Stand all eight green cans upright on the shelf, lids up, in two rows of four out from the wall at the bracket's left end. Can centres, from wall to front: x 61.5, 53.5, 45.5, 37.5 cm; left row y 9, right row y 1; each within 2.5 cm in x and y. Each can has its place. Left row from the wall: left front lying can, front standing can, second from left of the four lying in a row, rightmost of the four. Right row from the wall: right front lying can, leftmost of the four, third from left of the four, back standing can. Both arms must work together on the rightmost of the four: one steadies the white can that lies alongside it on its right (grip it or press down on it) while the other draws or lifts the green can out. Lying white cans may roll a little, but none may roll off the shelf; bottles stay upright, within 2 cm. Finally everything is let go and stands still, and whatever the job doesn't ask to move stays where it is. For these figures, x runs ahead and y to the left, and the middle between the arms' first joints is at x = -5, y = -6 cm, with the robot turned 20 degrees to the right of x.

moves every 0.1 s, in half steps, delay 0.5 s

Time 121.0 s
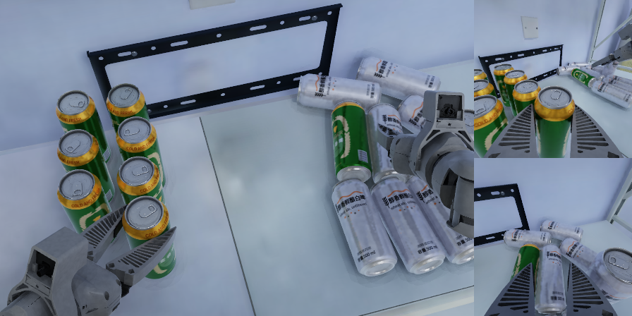C554 R570680394503564576600500496067e627579286 L467669343546539580587497452070e424624190

R500530500494500499500
R502528502
R502530498 L500508502
R502528496 L502516504
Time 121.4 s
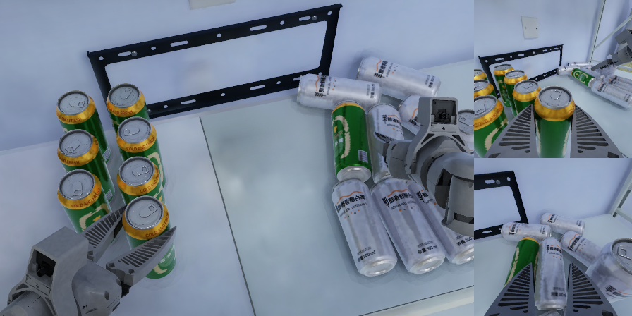C554 R570686393503568573600501496067e625580289 L467669343546539580587497452070e424624190

R500520500 L503516508502500500490
R498518500 L503514508
R498514500e493498511 L501512506
R500512500e493496511 L500510502
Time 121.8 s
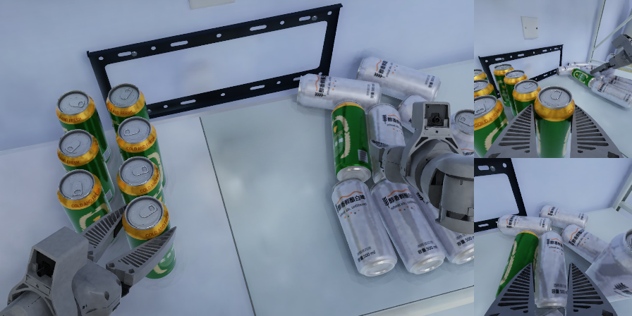C554 R570691393503570571600500496067e624580291 L467670343546540580587497452070e424624191

R502508500 L500508502
R504502504 L500508502
R506502501500502500493 L500504502502500500514
R506504499498502500493 L500498502502500500511
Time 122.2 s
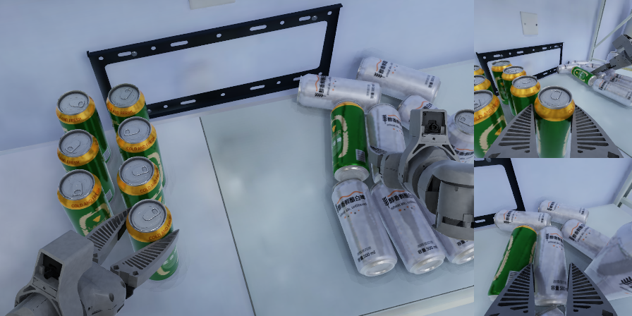C554 R569694393503570571600500496067e623582293 L467673344546539580587497452070e424625192

R504502500 L498498500502500500510
R504502502
R504502500 L498504498
L498504498
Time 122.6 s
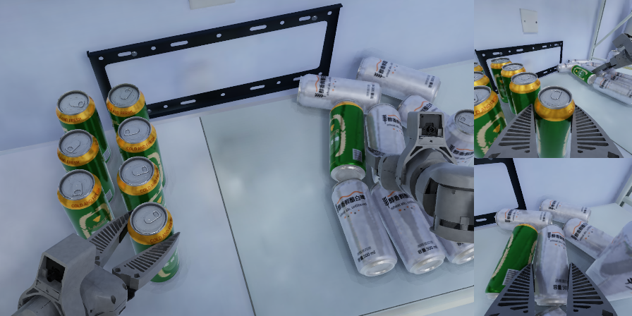C554 R569695393503570571600500496064e622581294 L467675344546539580587497451070e424626192

hold
R502500500500500500460 L495496490
R502498500500500500460 L490490481496500500500
R502498500500500500460 L493490485
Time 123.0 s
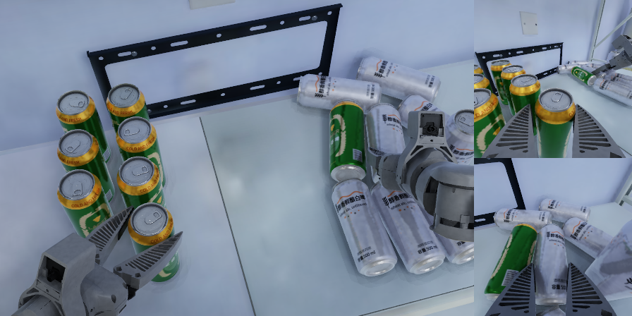C554 R569695393503570571600500496063e622581294 L467674345546538580587498451079e424625192

L497494484
L495492484498500500500
L493492485
L495492484496500500500
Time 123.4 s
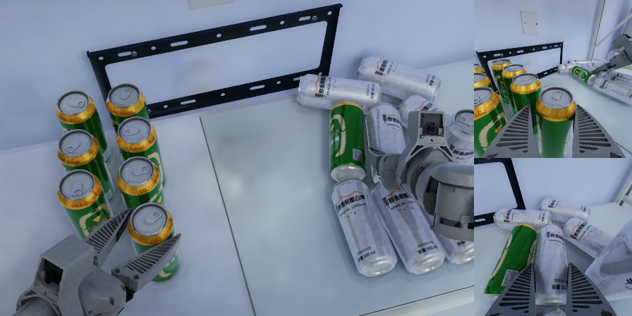C554 R569695393503571571600500496063e622581294 L466673343545539580587498451079e425624191

Re495490509 L495492484
Re495488509 L495494486
R498498500 L495496488
L497494488498500500500
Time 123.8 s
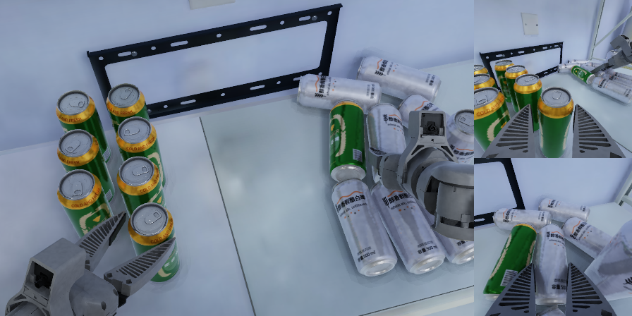C554 R570695393503571571600500495063e622581294 L465672341545540580587498451079e425621188

L497494490
L497496490
L497498490
L499496492498500500500
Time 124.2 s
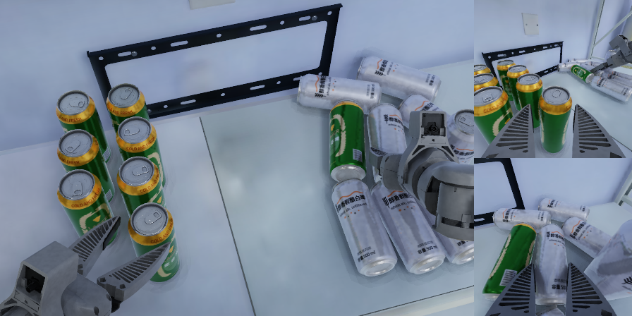C554 R570695393503571571600500495063e621580294 L463671338545541579587498452079e425619186

L499492494
L497496494
Re495492509 L497500494498500498505
Re493490509 L499498494498500498505
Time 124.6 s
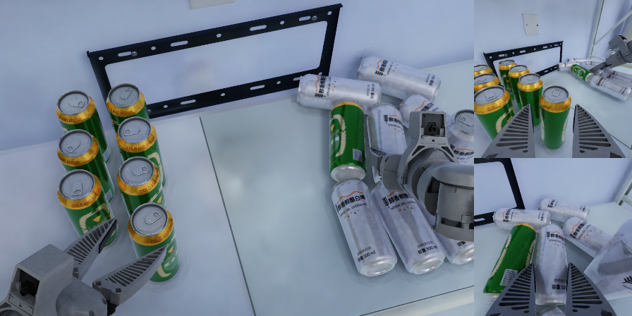C554 R570695393503571571600500495063e621580294 L463670337545542579587498452079e425617185

L499498494
L499498494
L499498494
L499498494
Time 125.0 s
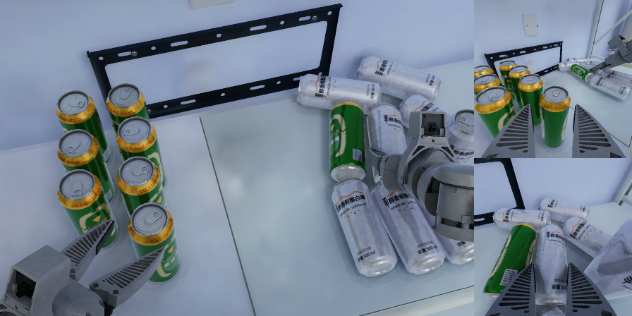C554 R570695393503571571600500495063e621579295 L462669336545542579587498451080e425616184

L499498494
L499496494e492488497
L500494496e492488497
L500494496
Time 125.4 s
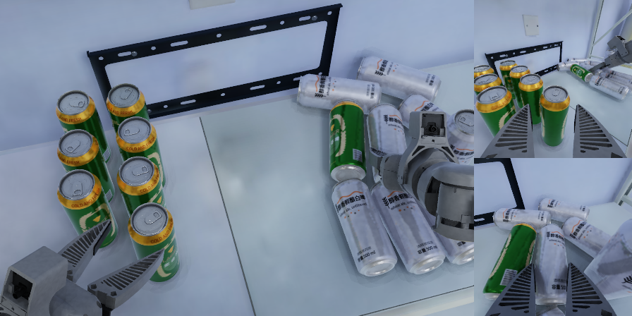C554 R570695393503571571600500495062e621579295 L462668335545543579587498451083e425615184

L500494498
L500496498
hold
hold
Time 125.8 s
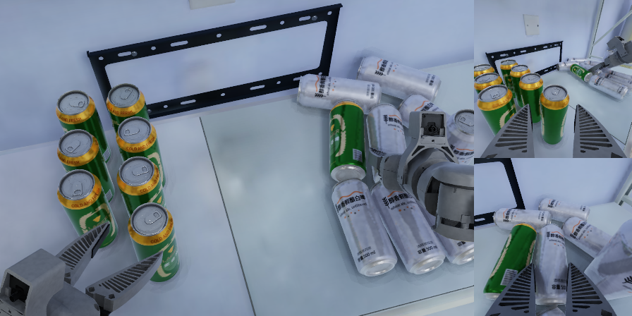C554 R570695393503571571600500496062e621578295 L461668334545543578587498452083e425613183

hold
hold
hold
hold
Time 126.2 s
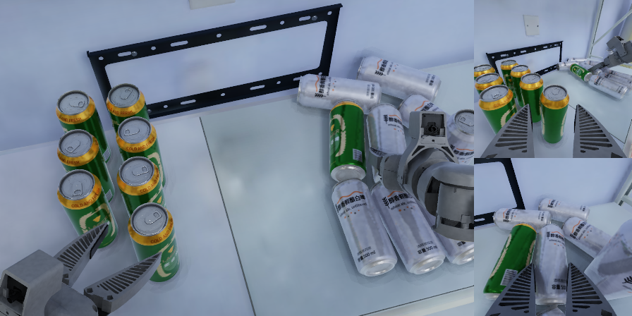C554 R570695393503571571600500496062e621578295 L461667334545543578587498452083e425613183

hold
L505496506e498504504
L516484519503500494500e493516513
L534470539509500485500e488532523
L549456556512500479500e485548537
L563438571516502474500e481560552
L575422580517504468500e476570566
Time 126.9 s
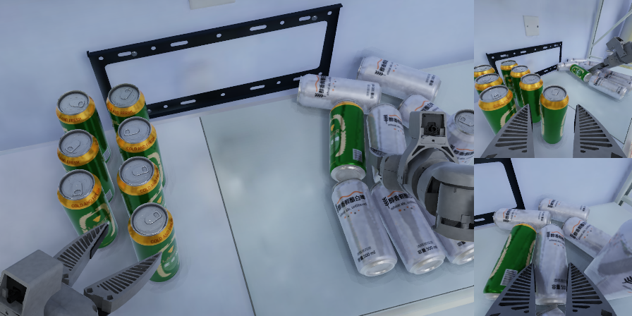C554 R570695393503571571600500495062e621578295 L461667334545543578587498451083e424614184

L586412583517506464500e473574583
L594406584515508463500e473576599
L604400581513510463500e470574615
L611398574509514465500e469568629
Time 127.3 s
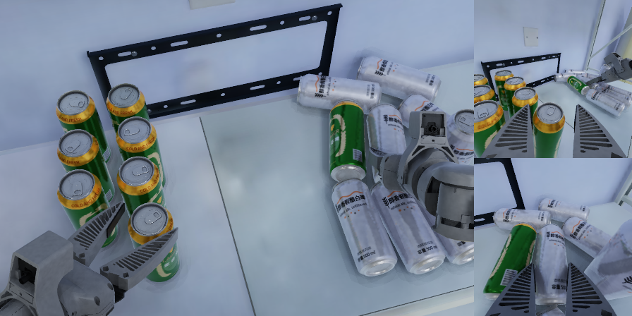C554 R570695393503571571600500495062e621578295 L471658343550530581586489451083e422621190

L618402566505518467500e471558643
L623410555501522472500e472544653
L625422547498524478500e470528661
L622438539493524487500e473510665
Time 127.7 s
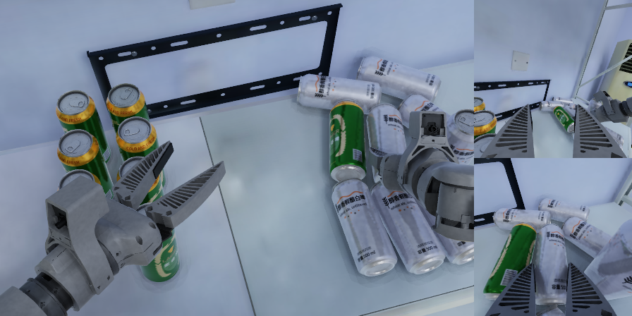C554 R570695393503571571600500495062e621578295 L490639359559506581578470445083e417634208

L615456532490524495500e473490665
L607476527488524503500e474472661
L591498528487520511500e476454655
L571516532484516520500e477438645
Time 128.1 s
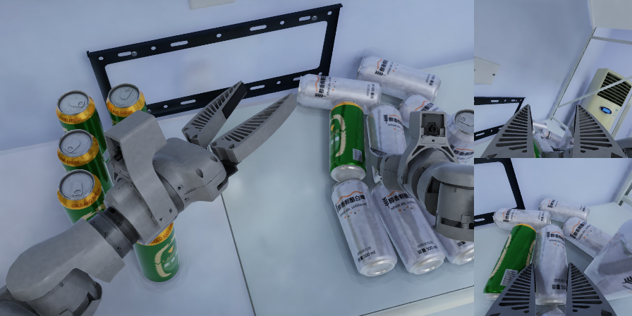C554 R570695393503571571600500495062e621578295 L514622369569492571561453436083e412643236

L547532536482512526500e478424633
L524542542485506529500e476412617
L496548551485500531500e477406598
L467546561485494531500e479402582
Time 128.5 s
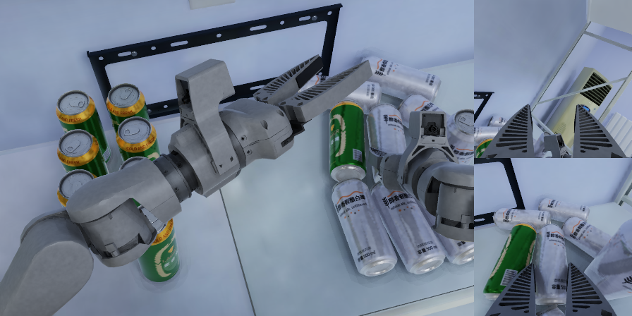C554 R570695393503571571600500495062e621578295 L537618374580498560548444433083e407639265

L446542565485492533500e480402566
L430536567487488531500e481406552
L419528563489486529500e481410538
L413520560490484527500e482418528
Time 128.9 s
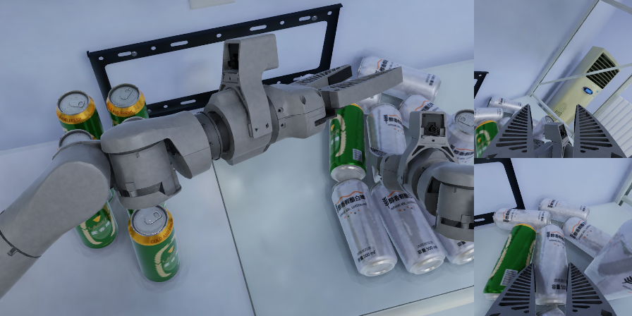C554 R570695393503571571600500495062e621578295 L544629379582521553555442439083e403625288

L413510556492484523500e486428519
L420504545492486519500e487440511
L431502536493488517500e491450507
L448500525497492512500e492464503
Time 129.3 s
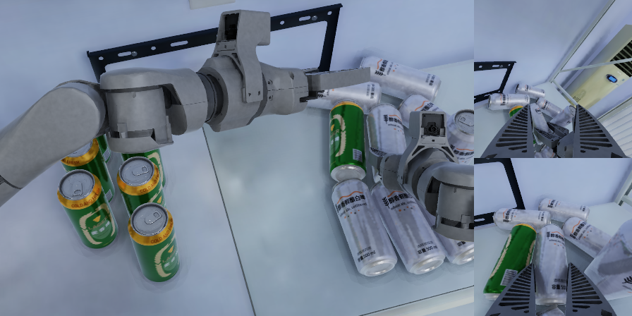C554 R570695393503571571600500495062e621578295 L533639390571544554570448451083e399608299

L467498515499496506500e494478501
L482500506e498490500
L492502501
L498502500
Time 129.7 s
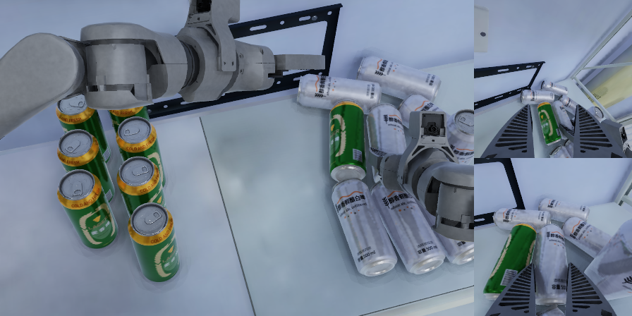C554 R570695393503571571600500495062e621578295 L518641399559557557580454462083e397596303

L498502500
hold
hold
L504506502e505502506
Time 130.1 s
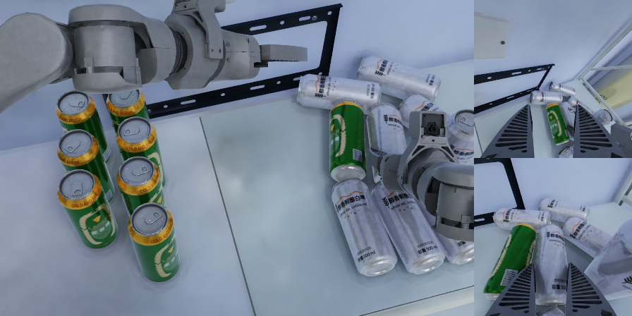C554 R570695393503571571600500495062e621578295 L514641400557558558582455464083e396593303

L522520504492500499500e518506520
L549538506484500495500e536508541
L579550503477500492500e555508557
L599562501473500494500e577504569
L612570498472502499500e595494578
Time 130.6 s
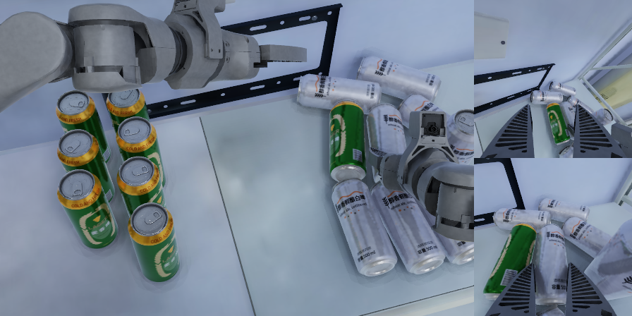C554 R570695393503571571600500495062e621578295 L514641400557559557582456464083e398593305

L618576493472504504500e614480580
L608578492477502512500e627466575
L590574496482500522500e636454564
L567564508490500527500e639444550
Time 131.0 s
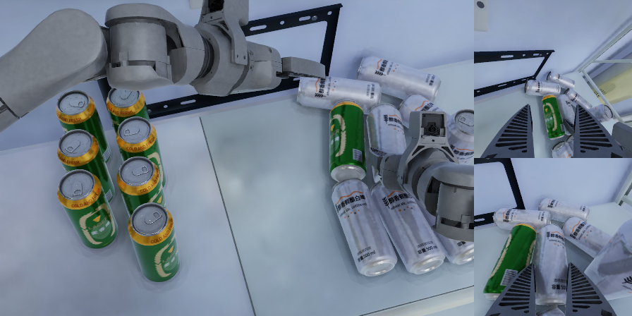C554 R570695393503571571600500495062e621578295 L527655399558566547581449472083e408594313

L543548526499498530500e636438534
L516528545507496532500e624436517
L501506558513494529500e611440504
L494488563514494525500e590448496
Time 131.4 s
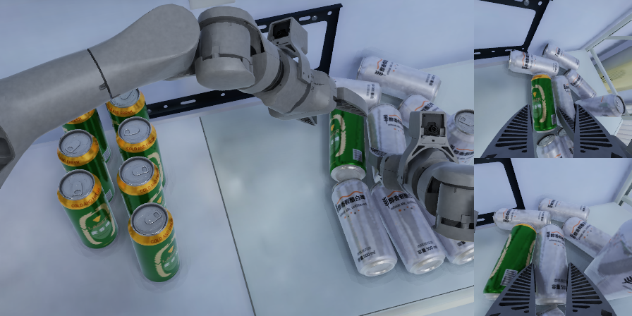C554 R570695393503571571600500495062e621578295 L546676396551580531586452481083e430589326

L491478557514494517500e568462492
L495480537511496509500e540476494
L502486520506498503500e516488497
L505492508
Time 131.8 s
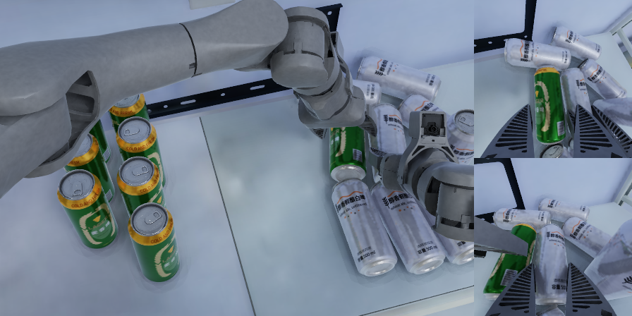C554 R570695393503571571600500495062e621578295 L548687401531589533595473483083e453579332

hold
hold
hold
L502510500
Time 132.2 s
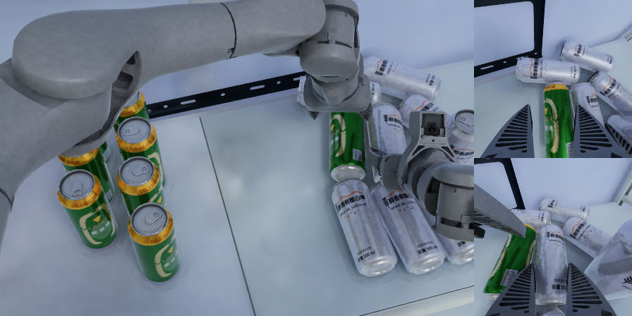C554 R570695393503571571600500495062e621578295 L546684409523589539597483484083e464573331

L504520500498500500500
L504528502
L502532498496502502500
L502534498e530508493
L504532498498504502500
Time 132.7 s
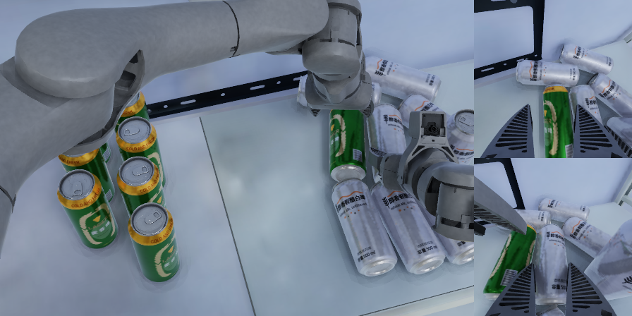C554 R570695393503571571600500495062e621578295 L547684409523589540597482484083e465573331

L508524497
L506526497498502500500
L502530498
L502528498
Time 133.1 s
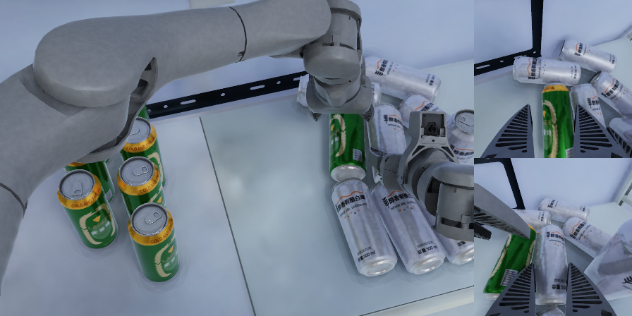C554 R570695393503571571600500495062e621578295 L547690409522590538597483484083e469575330

L502524496
L502522496
L500520498
L500518500
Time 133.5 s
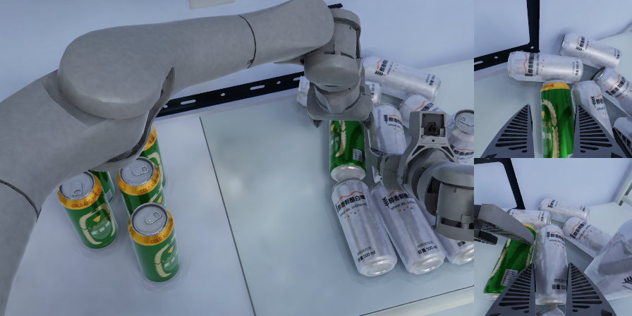C554 R570695393503571571600500495062e621578295 L549694409523590537597482483083e473577329

L500514498
L498512498
L498510498
L496510498
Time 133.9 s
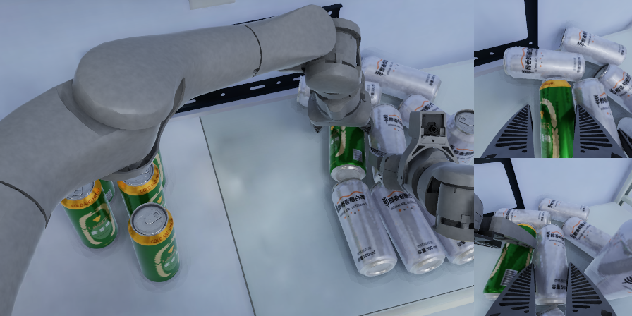C554 R570695393503571571600500495062e621578295 L549697409523590537597482483083e475579328

L496508498
L496508498
L496508498498502502492
L496506496498502502492
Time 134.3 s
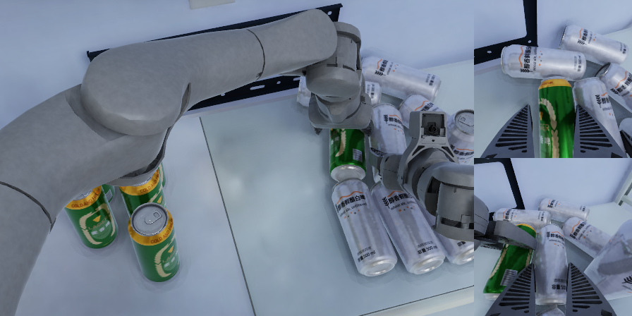C554 R570695393503571571600500495062e621578295 L550698409523590537597482483083e477580327

L494504497500500502484
L494500499500500500487
L494494505500500500484
L496488504500500500492
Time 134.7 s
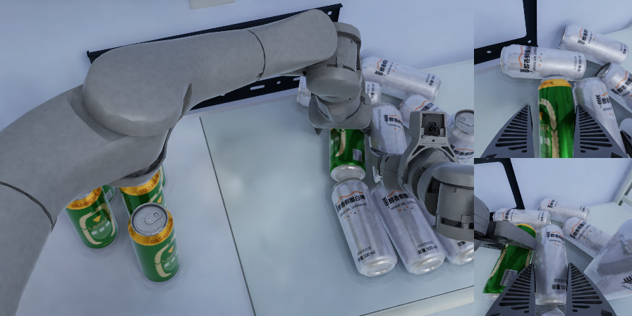C554 R570695393503571571600500495062e621578295 L550698409523590536597482483080e477580327

L488490499498500500492
L480492496496500500492
L473492494494500501490
L475492492492500501490
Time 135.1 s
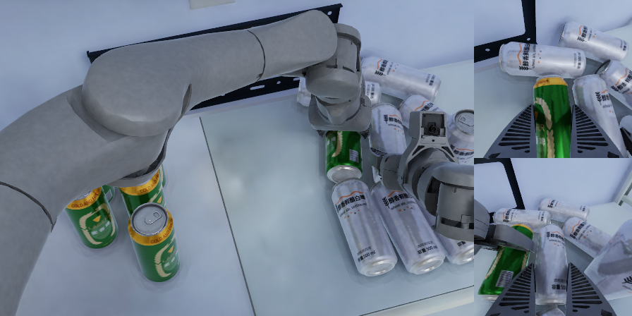C554 R570695393503571571600500495062e621578295 L549699408523591536597482482069e476580328

L475492492492500499490
L475494492494500499490
L473494492494500501490
L473494492492500501490
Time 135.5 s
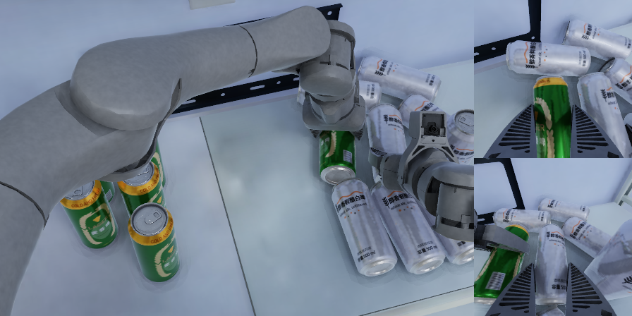C554 R570695393503571571600500495062e621578295 L545698407522592533597483482069e473579329

L473494492492502501490
L473496492494502499490
L475496490494500499490
L473496490492500501490
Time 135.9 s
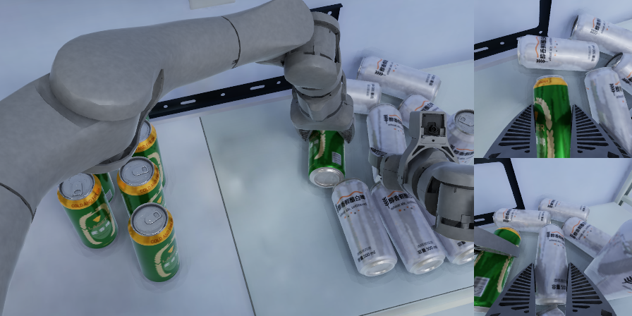C554 R570695393503571571600500495062e621578295 L540698405521593529597483482069e469578330

L471496489492500501490
L473496490492500501490
L473496490492502501490
L473496490492502501490
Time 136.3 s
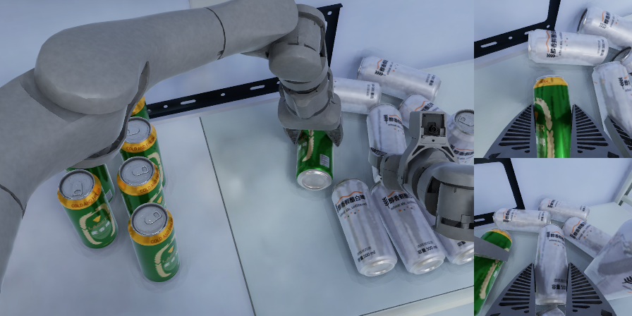C554 R570695393503571571600500495062e621578295 L535698403521595524597483482069e466577331

L473496488492500501490
L471498491494500501490
L471498491494500501490
L471498491492502501490
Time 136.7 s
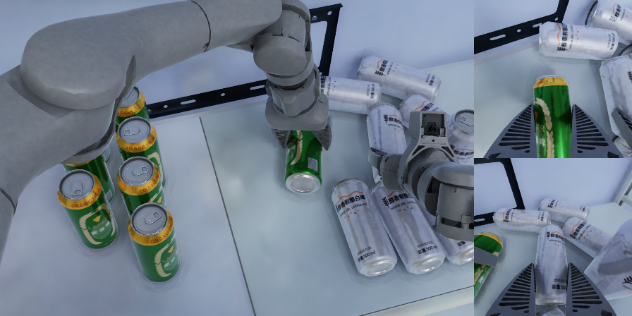C554 R570695393503571571600500495062e621578295 L529698400520596519597483482069e464576331

L471496489492502501490
L473498490492500501490
L483498493
L496486498
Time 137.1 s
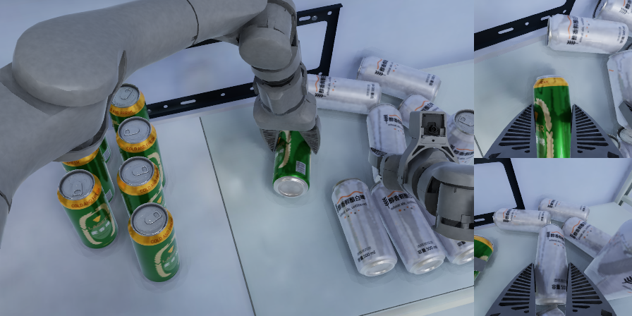C554 R570695393503571571600500495062e621578295 L524698398520597514597483482069e463576331

L504474496
L504464502512500497490
L507462507524500494490
L501458512529498491490
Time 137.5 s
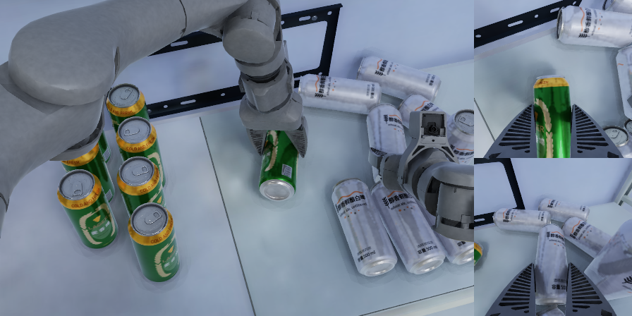C554 R570695393503571571600500495062e621578295 L518698396519598510597483483069e461575331

L495456516529498491490
L499458514530498493490
L499460512530498493490
L499474510518498494490
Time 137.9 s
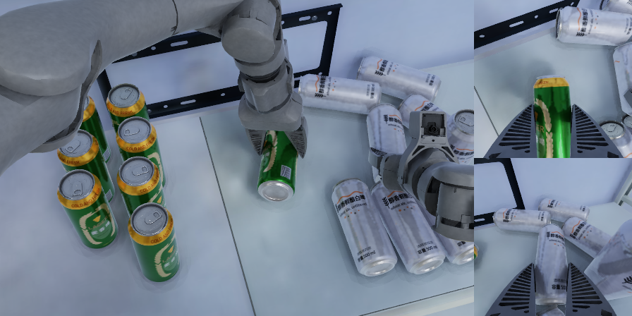C554 R570695393503571571600500495062e621578295 L520694394520597515597484480069e452572332

L497488510506498497490e494486497
L499494512e506486501
L507488511
L507490509
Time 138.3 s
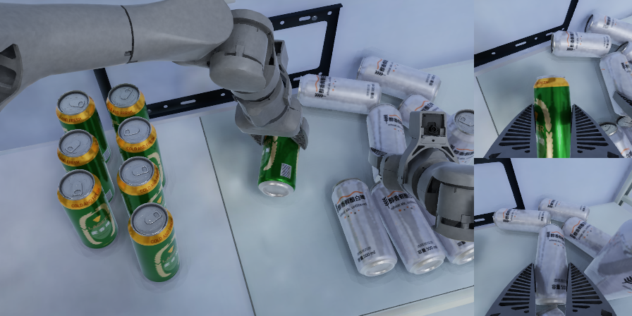C554 R570695393503571571600500495062e621578295 L519687395524591534596484477069e436569330

L505492508
L504494504
L502496504
hold
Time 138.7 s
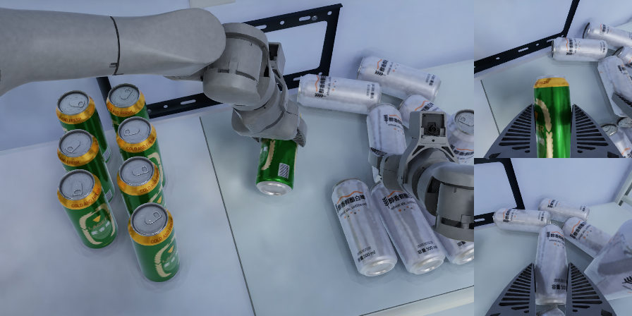C554 R570695393503571571600500495062e621578295 L518687396524590536596484477069e433568329

hold
hold
hold
L502498498502502498490e492502499
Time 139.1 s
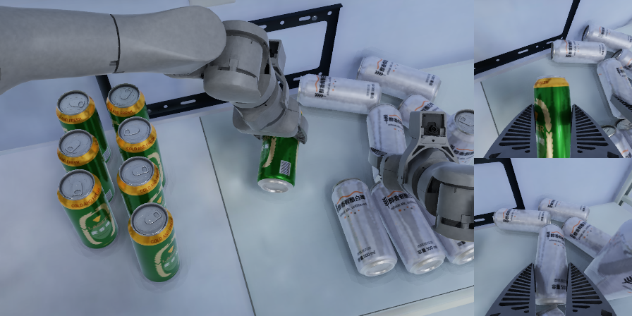C554 R570695393503571571600500495062e621578295 L519686396524590537596484477069e433567329

L507488491508512495490e473506492
L509476487515522493490e446514485
L508466475519530492490e425520475
L503458466525536492490e412524464
L497448462530538493490e408522454
L488444461532534497490e413518448
L483446465530528499490e425514448
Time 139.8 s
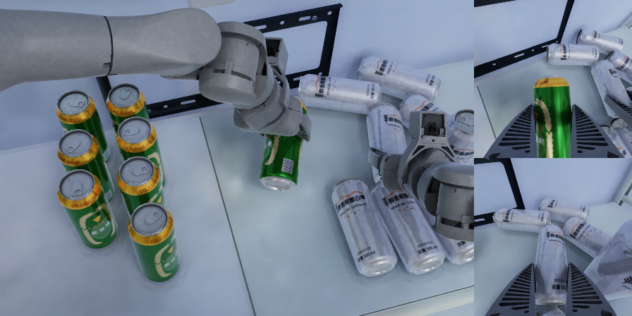C554 R570695393503571571600500495062e621578295 L522682396531586540593481469069e427568327

L481458470524522500490e440510453
L482478480514514503490e463506469
L487498489504506504490e485504485
L494504497
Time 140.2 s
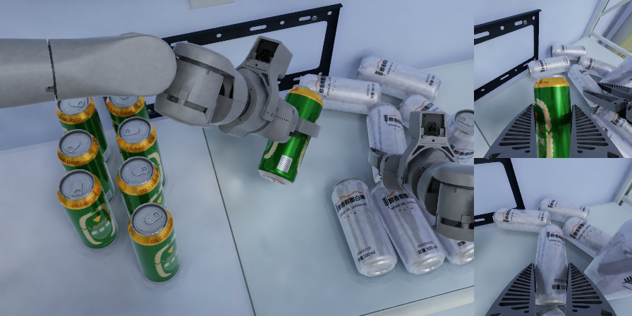C554 R570695393503571571600500495062e621578295 L523669391546574548581487443069e412571320

L496506498
L496504500
L496504500
L496504500
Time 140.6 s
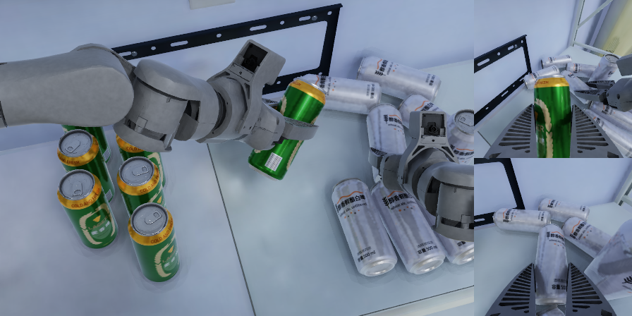C554 R570695393503571571600500495062e621578295 L522662387552569551574494433069e404573314

hold
hold
L502500500502500500490e498504498
L506500503504500498490e500510500
L514500505503498494490e500516500
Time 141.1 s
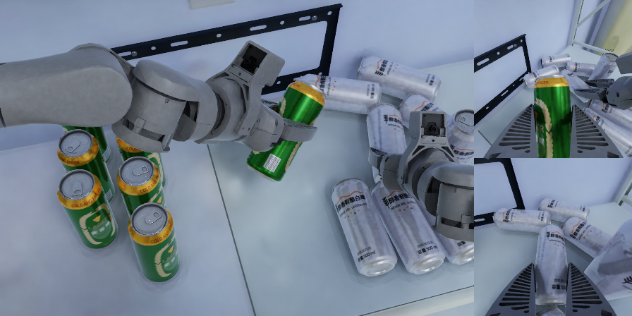C554 R570695393503571571600500495062e621578295 L521663386552569551574494433069e403573313

L525496508505498491490e502524502
L531498509507498489490e504534502
L537500509507498487490e504544502
L541498506509498485490e504552500
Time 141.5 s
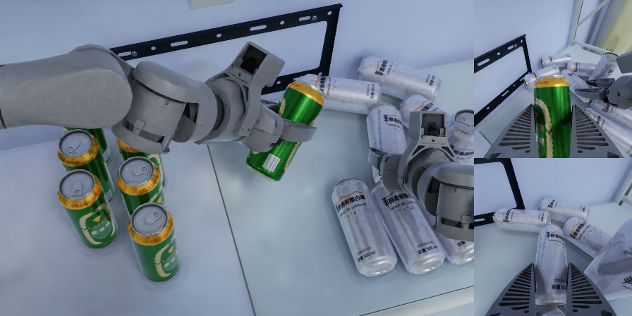C554 R570695393503571571600500495062e621578295 L521663386552568551574495433069e403574313

L543498506510496481490e504560496
L543496504510496479490e503566492
L543490504510494477490e505572488
L538488503510492475490e504578482
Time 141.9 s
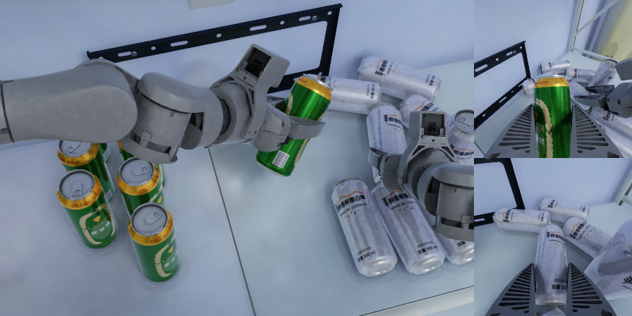C554 R570695393503571571600500495062e621578295 L527662389556562556574494433069e404580313

L530488501512490473490e504584474
L518484500512488473490e503586466
L506480497511486471490e502588456
L492478497513482471490e501588448
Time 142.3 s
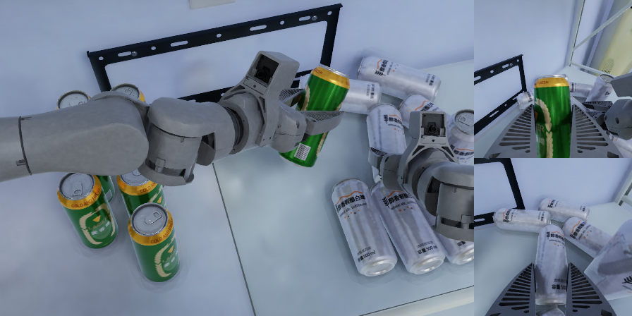C554 R570695393503571571600500495062e621578295 L534658392561548563575490435069e404592312

L475480492511480471490e500586438
L457478492511480471490e498582428
L440480485514478473490e494578416
L424488479514474475490e496574408
